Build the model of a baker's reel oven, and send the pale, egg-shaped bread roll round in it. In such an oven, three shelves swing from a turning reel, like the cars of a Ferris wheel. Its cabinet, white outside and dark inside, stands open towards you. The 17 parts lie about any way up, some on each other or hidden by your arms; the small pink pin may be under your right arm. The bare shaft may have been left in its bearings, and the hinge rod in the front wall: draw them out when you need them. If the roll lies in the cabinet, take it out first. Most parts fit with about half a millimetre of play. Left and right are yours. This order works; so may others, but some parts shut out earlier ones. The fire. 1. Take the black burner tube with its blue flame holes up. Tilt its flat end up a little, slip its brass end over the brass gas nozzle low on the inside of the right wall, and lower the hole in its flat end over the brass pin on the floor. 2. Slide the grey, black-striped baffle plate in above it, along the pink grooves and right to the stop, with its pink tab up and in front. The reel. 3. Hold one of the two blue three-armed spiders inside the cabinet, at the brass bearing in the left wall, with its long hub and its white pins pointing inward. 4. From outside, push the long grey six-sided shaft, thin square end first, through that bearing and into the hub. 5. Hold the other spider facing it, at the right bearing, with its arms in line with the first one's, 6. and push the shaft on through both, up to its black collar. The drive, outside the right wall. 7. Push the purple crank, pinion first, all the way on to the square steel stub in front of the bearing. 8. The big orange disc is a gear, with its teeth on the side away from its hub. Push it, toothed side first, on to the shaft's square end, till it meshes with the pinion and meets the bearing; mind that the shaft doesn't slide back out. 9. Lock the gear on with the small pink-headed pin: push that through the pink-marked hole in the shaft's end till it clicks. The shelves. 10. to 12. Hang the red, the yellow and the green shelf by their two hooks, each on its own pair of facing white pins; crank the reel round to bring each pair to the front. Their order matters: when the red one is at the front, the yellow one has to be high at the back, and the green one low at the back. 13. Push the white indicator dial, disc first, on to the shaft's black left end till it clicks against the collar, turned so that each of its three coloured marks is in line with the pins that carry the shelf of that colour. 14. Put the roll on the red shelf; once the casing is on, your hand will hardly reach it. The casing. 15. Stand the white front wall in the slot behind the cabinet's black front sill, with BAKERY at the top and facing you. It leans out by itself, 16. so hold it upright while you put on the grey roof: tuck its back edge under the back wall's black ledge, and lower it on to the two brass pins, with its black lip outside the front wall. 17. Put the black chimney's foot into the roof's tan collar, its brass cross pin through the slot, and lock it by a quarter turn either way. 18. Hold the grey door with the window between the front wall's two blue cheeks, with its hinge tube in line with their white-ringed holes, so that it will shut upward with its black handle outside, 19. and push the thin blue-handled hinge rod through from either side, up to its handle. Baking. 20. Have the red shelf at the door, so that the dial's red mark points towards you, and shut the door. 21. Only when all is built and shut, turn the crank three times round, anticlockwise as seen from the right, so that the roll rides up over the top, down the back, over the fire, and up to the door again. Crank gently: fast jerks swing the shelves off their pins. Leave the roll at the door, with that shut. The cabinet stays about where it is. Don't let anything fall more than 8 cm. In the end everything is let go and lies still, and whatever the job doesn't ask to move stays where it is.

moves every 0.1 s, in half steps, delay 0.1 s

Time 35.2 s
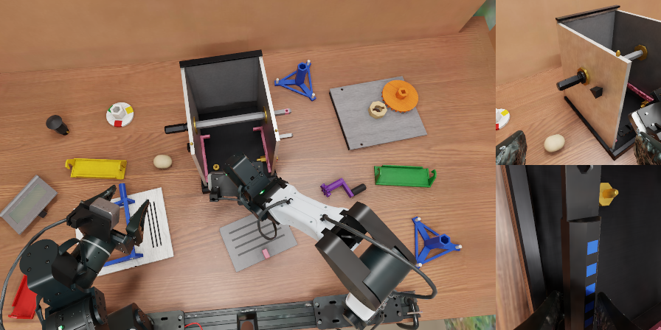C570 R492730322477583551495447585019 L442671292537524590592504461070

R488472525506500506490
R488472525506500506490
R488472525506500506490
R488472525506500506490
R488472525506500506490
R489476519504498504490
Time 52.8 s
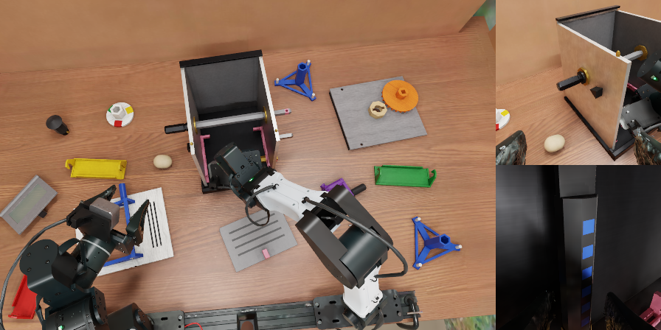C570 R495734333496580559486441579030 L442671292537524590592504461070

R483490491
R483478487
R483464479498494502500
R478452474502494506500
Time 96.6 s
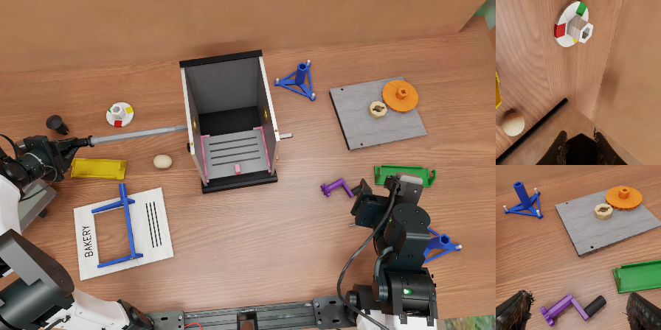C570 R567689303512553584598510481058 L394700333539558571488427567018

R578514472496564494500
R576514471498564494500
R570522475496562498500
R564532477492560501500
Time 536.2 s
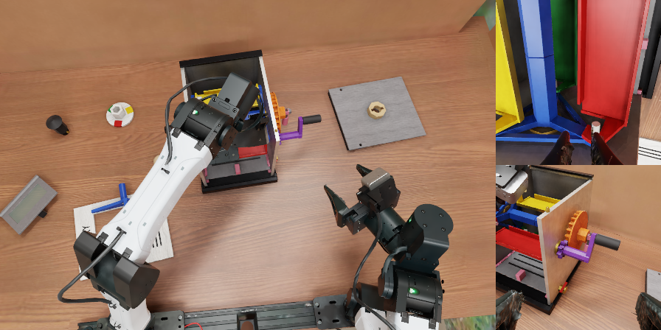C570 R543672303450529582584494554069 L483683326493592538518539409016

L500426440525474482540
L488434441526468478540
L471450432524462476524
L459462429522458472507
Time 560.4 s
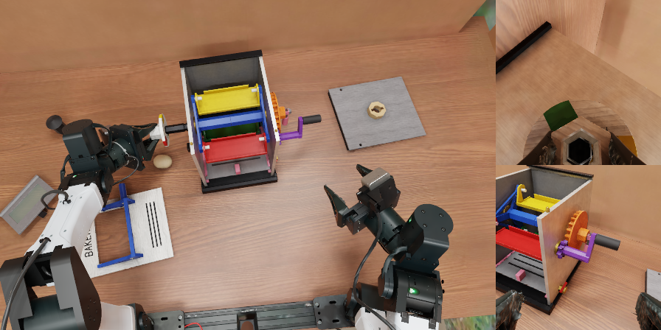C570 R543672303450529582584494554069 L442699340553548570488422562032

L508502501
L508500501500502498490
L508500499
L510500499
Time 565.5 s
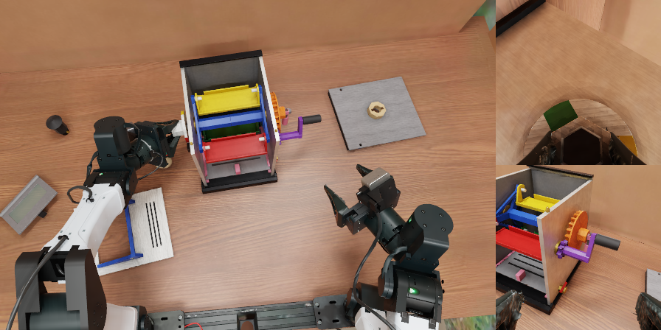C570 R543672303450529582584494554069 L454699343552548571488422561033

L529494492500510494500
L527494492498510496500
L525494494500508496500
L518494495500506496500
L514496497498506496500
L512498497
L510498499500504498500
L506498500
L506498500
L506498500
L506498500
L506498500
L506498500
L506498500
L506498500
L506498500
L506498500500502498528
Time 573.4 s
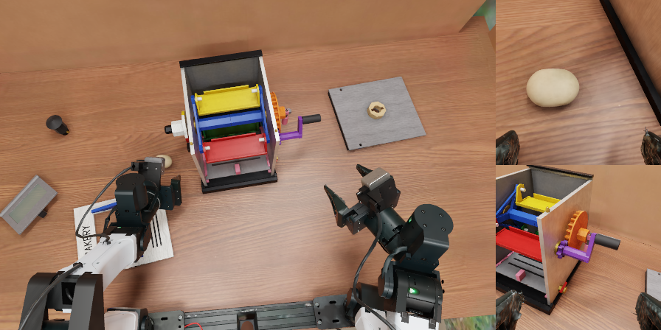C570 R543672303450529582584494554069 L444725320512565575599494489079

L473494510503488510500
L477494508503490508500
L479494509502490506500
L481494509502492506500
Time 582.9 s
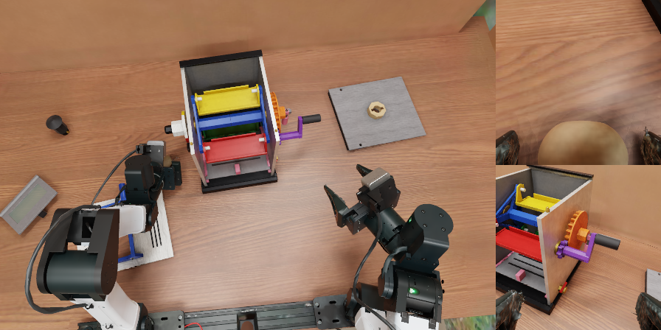C570 R543672303450529582584494554069 L439735335503564577600500496079

L500498500500500498495
L500498500500500498495
L502498500500500498494
L502498500500500498494
L500498500500500498494
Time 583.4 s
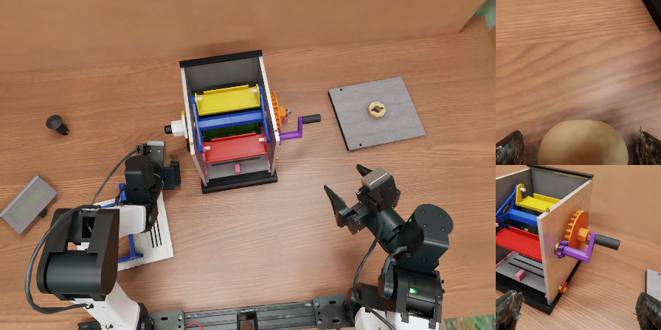C570 R543672303450529582584494554069 L439735335503564577600500496072

L500498500500500498494
L502498500500500498494
L502498500500500498494
L502498500500500498494
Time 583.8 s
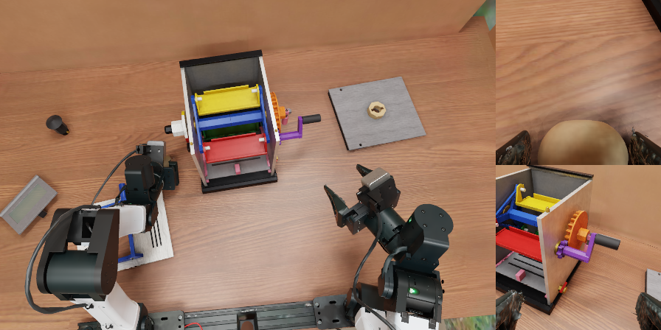C570 R543672303450529582584494554069 L439735335503564577600500496063

L500498500500500498494
L502498500500500498494
L502498500500500500494
L500498500500500500494
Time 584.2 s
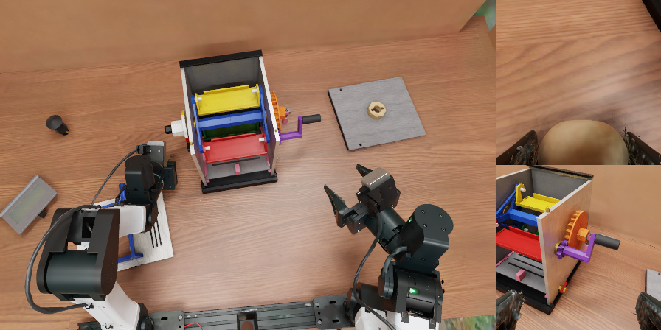C570 R543672303450529582584494554069 L439735335503564577600500496054

L500498500500500500494
L500498500500500500494
L500498500500500500494
L500498500500500500494
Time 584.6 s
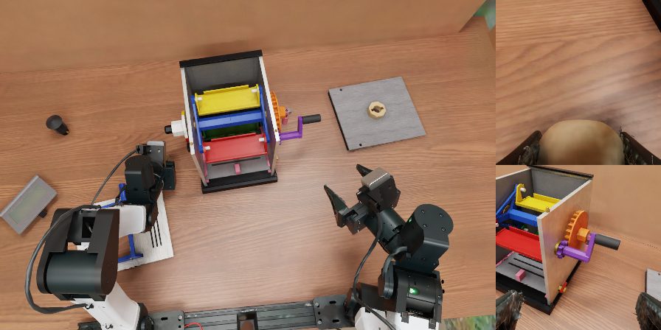C570 R543672303450529582584494554069 L439735335503564577600500496048

L500498500500500500495
L500498500500500500507
hold
hold
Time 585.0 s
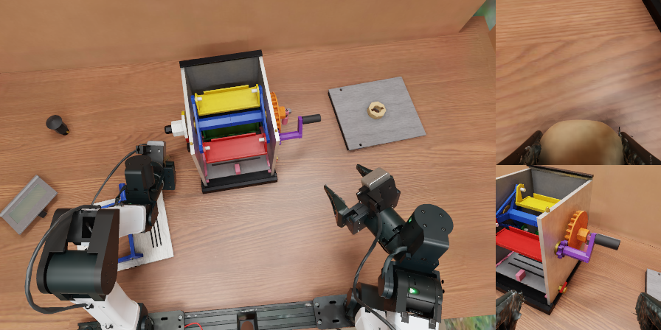C570 R543672303450529582584494554069 L439735335503564577600500496047

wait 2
L500494498
L500492494
L501484486
L499476482
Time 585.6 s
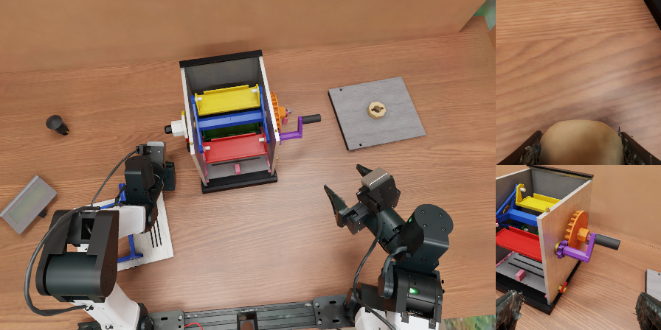C570 R543672303450529582584494554069 L439735334503565576600500496047

L502464472
L505456462
L510454447504498498500
L514454439506496498500
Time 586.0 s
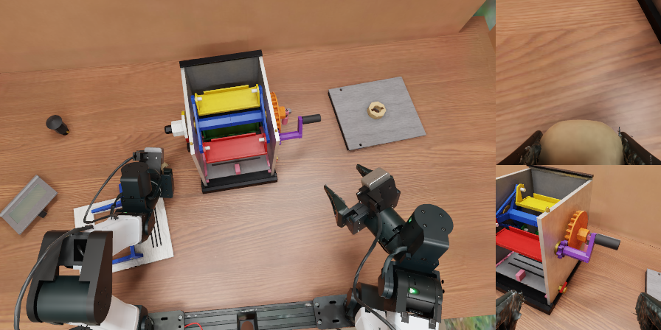C570 R543672303450529582584494554069 L439730327503566575600500496047

L515466459
L517470457
L520472447500494500500
L522470445502494500500
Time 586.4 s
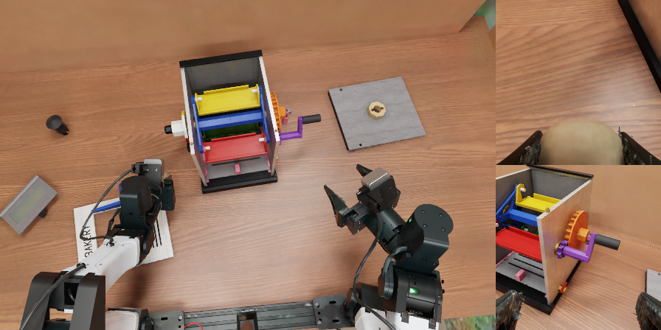C570 R543672303450529582584494554069 L443725317504565576600499496047

L527460456506492500500
L533462454504490500500
L531464456504488500500
L537460467506484500500
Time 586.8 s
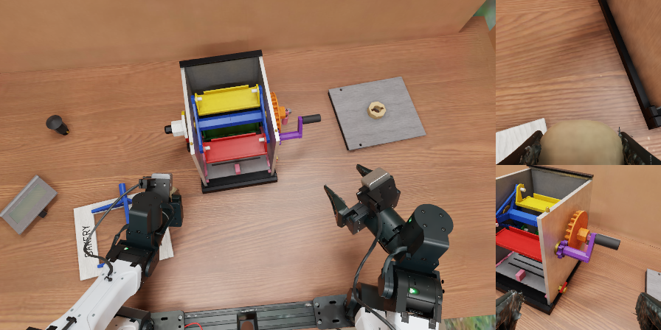C570 R543672303450529582584494554069 L450719307505566575600499495047

L544460471504482500500
L544458479506482500500
L550436500512478497500
L559422514516476495500
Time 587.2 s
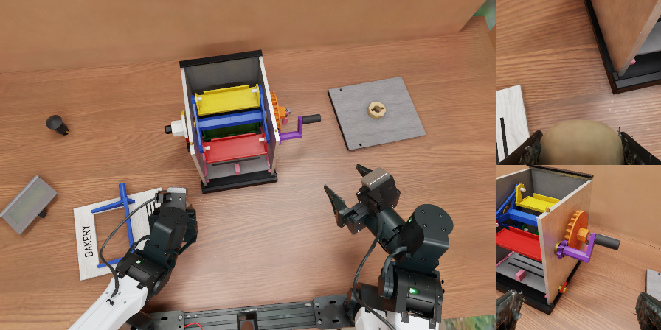C570 R543672303450529582584494554069 L458718298502570572600501496047

L561424518516476495500
L563434521514476495500
L565440523512476495500
L566440525512478495500
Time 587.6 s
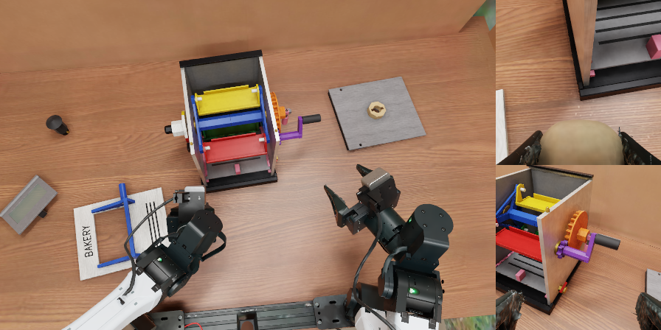C570 R543672303450529582584494554069 L469710297498568573600502500047

L568438535512478495500
L569436541512478495500
L559444540512480495500
L555446550512482495500
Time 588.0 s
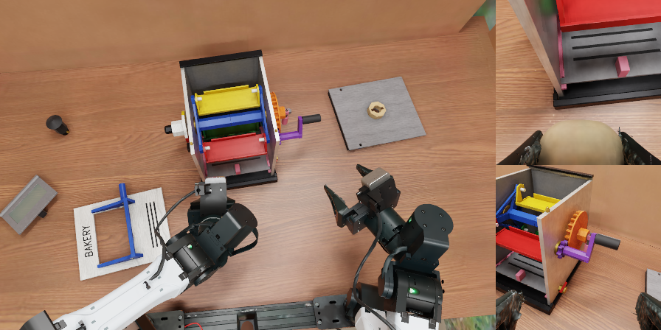C570 R543672303450529582584494554069 L480703300493568573600502507047

L554446560512484495500
L546454553512488497500
L538458559510488499500
L531462568508490501500
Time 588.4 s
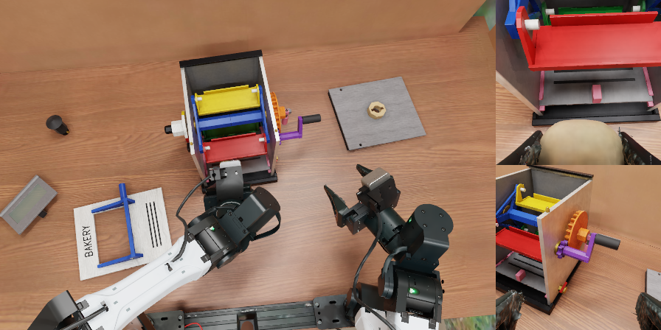C570 R543672303450529582584494554069 L488697307491567574599500513047

L524464580508490499500
L510472583506492500500
L500482580504496502500
L501490572
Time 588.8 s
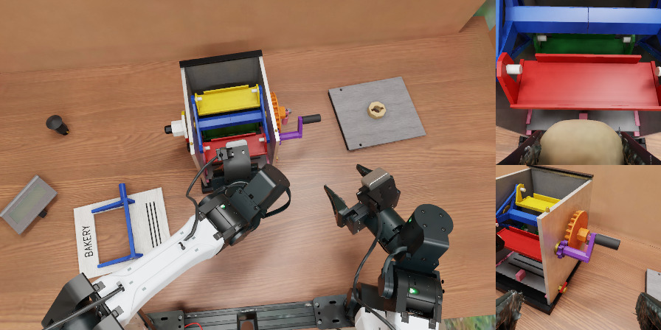C570 R543672303450529582584494554069 L490693317488565575598498518047

L504494556
L506496549504504502500
L509496545504504502500
L507498545
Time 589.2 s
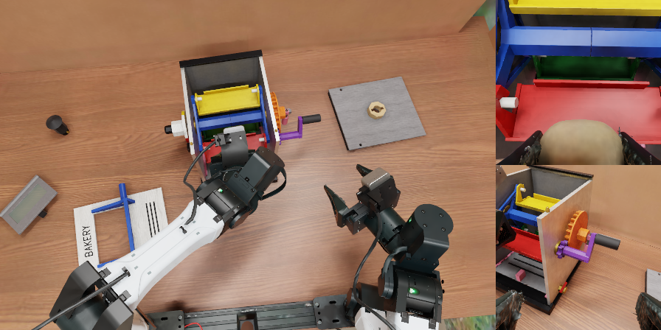C570 R543672303450529582584494554069 L489693324487566574598499518047

L507496541
L509498537
L509498537
L507500537
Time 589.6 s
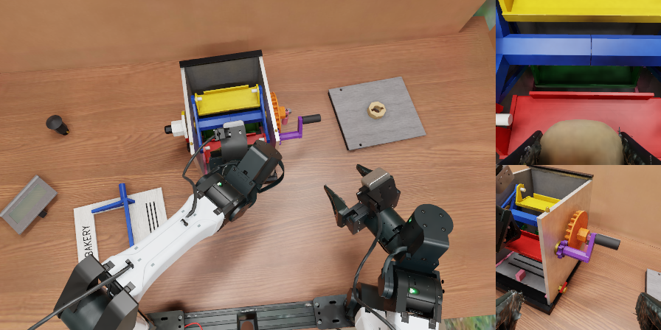C570 R543672303450529582584494554069 L489694327487566574598499518047

L508498533
L508498531
L510496531
L508494529
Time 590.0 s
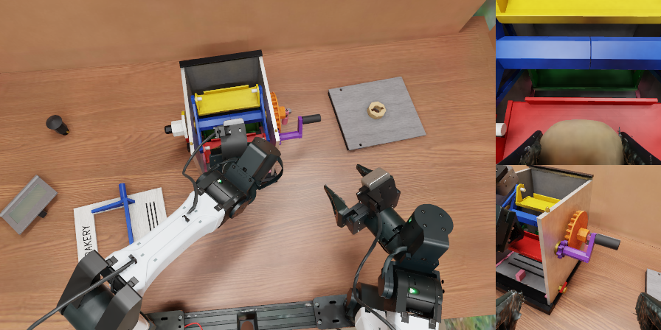C570 R543672303450529582584494554069 L489696329487566574598499517047

L508492527
L508492525
L508492525
L508492523
L508492523
L508492523
L508492523
L508492523
L508492523
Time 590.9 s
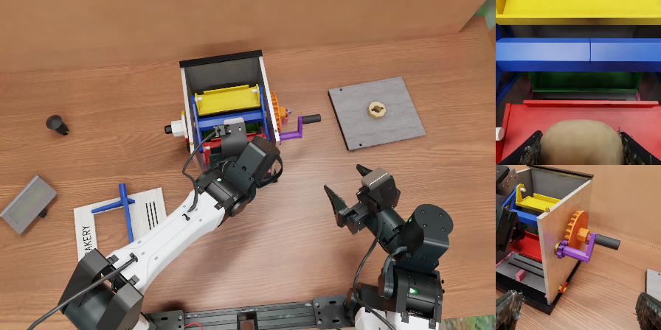C570 R543672303450529582584494554069 L489696329488566574599499517047

L505494518
L501496510
L500498506
L502498504
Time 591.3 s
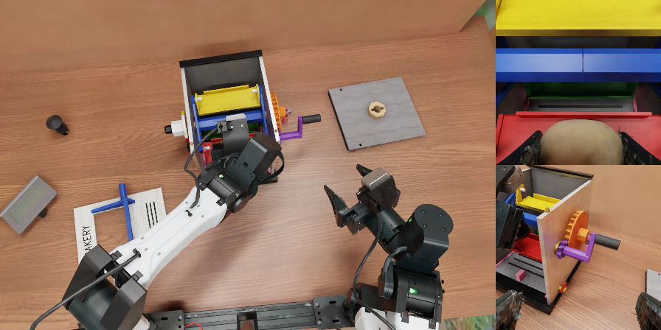C570 R543672303450529582584494554069 L490695331488565575599499517047

L500496504
L500498504
L500498504
L500498504
L500498504
L500498504
L500498504
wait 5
L498502502
L498506502
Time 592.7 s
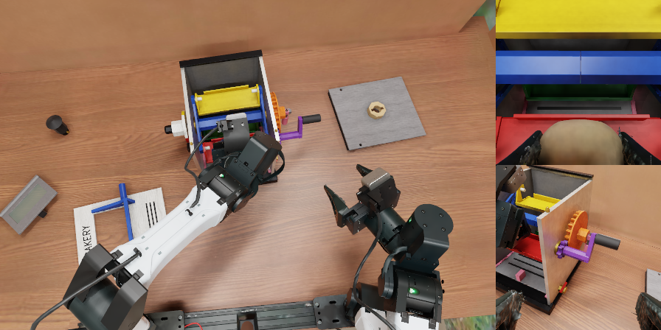C570 R543672303450529582584494554069 L490695332488565575599499517048

L498512500502498502500
L498518498
L496526494
L495528490
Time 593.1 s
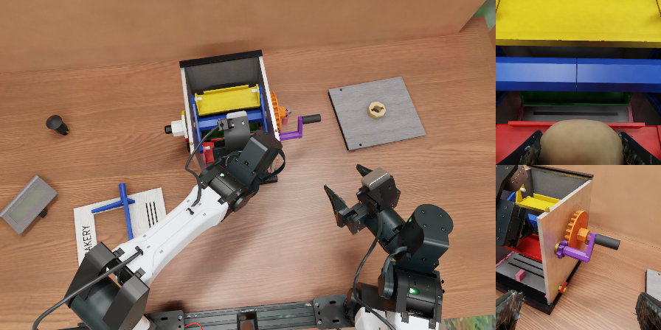C570 R543672303450529582584494554069 L491695333488563577598497517048

L493534487496500506500
L493538485496500506500
L491542483493500508500
L491542481491500507500
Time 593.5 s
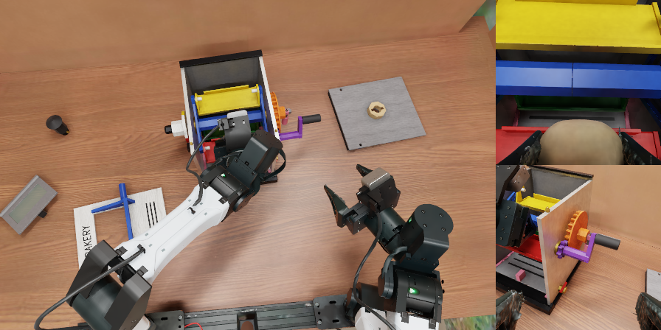C570 R543672303450529582584494554069 L491695334489561578598496518048

L491536481493500508500
L491532481494500506500
L491530481494500506500
L491528481494500506500
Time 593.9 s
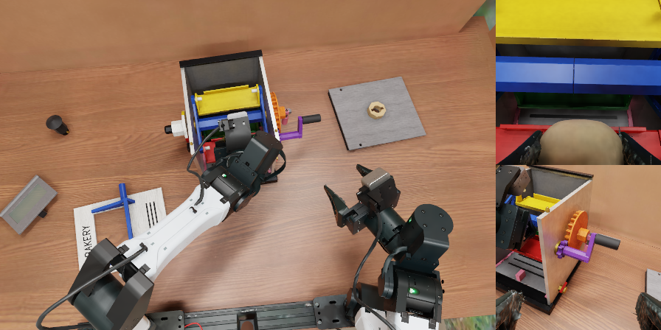C570 R543672303450529582584494554069 L491696334488562578598497518048

L493528481494500506500
L493530481494500506500
L491530481494500506500
L491528483494500506500
L491530481494500506500
L493528481494500506500
L493530481494500506500
L491528483494500506500
L491530483494500506500
L493528481494500506500
L493528481494500506500
L493530481494500506500
L491530483494500506500
L491530483494500506500
L493528481494500506500
L493528481494500506500
L493530481494500506500
L491528483494500506500
L491530483494500506500
L493530481494500506500
L493530481494502506500
L490538477491502507500
L488548471487502509500
L488552469487502509500
L488550469487502509500
L490546471487502507500
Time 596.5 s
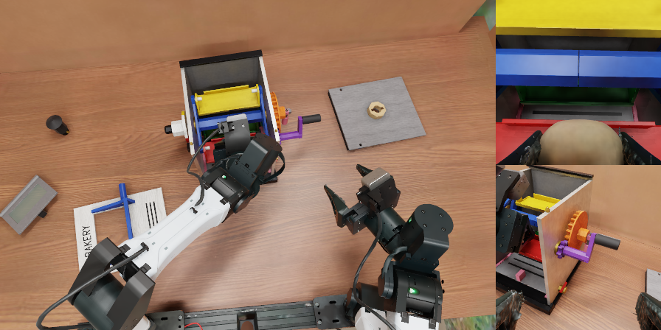C570 R543672303450529582584494554069 L490699333487563577598498518048

L492538475489502507500
L492534477492502505500
L492534477492502505500
L495518486496500504500
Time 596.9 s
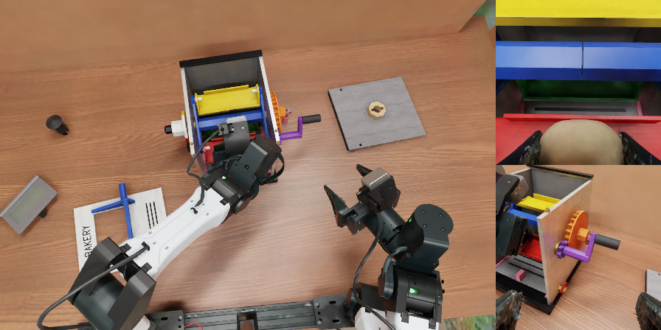C570 R543672303450529582584494554069 L489700333486563576598499518048

L500500496500500500500
L500498496
L502500496
L504500494
L504500494
L504500494
L502500496
L502500496
L504500494
L504500494
L504500494
L502500496
L502500496
L502500496
L502500496
L502500496
L502500496
L502500496
hold
L500500498500500500523
L500500498500500500523
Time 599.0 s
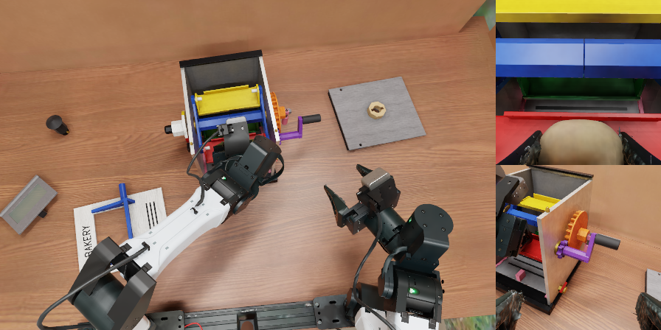C570 R543672303450529582584494554069 L489700333486563576598500518053

L500500498500500500512
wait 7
L500496494
L501494490
L504484478
L506476468
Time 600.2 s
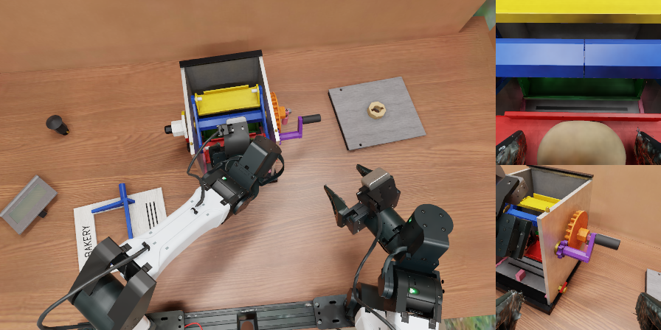C570 R543672303450529582584494554069 L489700332486564576598500518070

L507458456
L506442450503498492500
L500440440501494488495
L499446434499490482495
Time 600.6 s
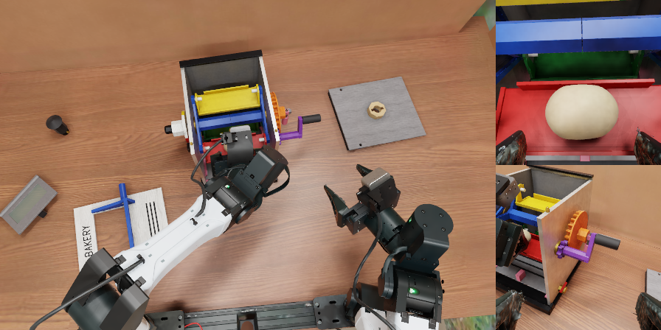C570 R543672303450529582584494554069 L490697324485566574599504516069

L493456427496484474494
L488466421492480469494
L487476435494482469494
L485488433490480469494
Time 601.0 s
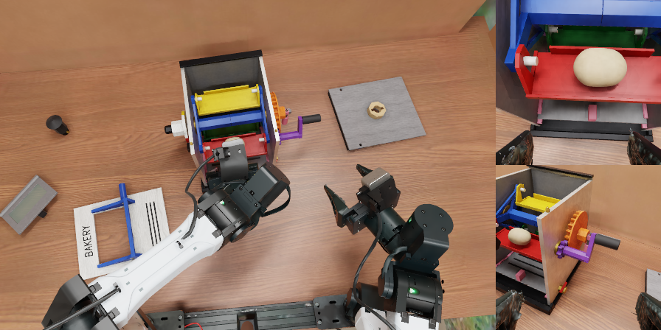C570 R543672303450529582584494554069 L488691313486570570598498522060

L476506420482478473494
L474516416480478472494
L474514416480476470494
L468514411480474472494
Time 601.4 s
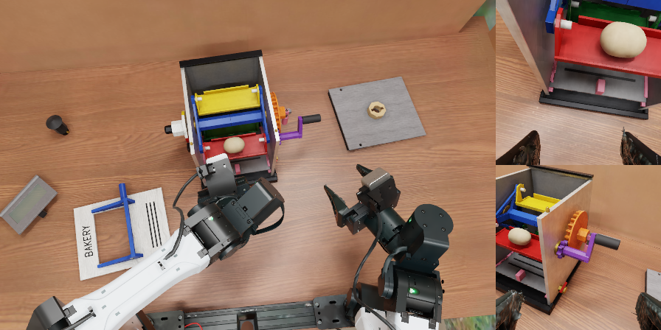C570 R543672303450529582584494554069 L484689302487575564594489532051

L468514415480474474494
L458518421478470476494
L445522426476466476494
L456524441479472480494
